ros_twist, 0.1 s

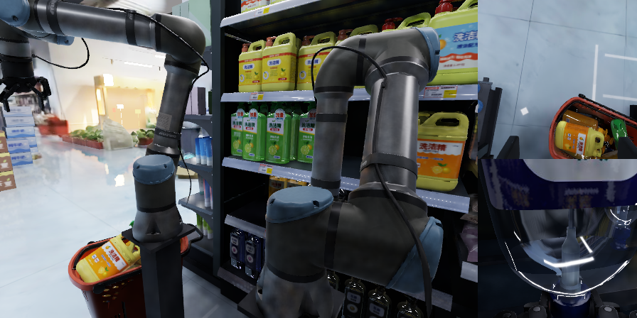R 538 -270 218, 96 21 20, -21 98 -1, 35. L -184 667 530, 7 36 -93, 99 10 12, 88. Camera -396 -396 538, 77 60 -21, 61 -79 0

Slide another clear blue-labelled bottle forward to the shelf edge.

right_twist: {linear: {x: -0.015, y: -0.002, z: -0.002}, angular: {x: 0.00, y: 0.00, z: 0.00}}
right_gripper: {position: 0.000}
left_twist: {linear: {x: 0.000, y: 0.000, z: 0.000}, angular: {x: 0.00, y: 0.00, z: 0.00}}
left_gripper: {position: 0.088}
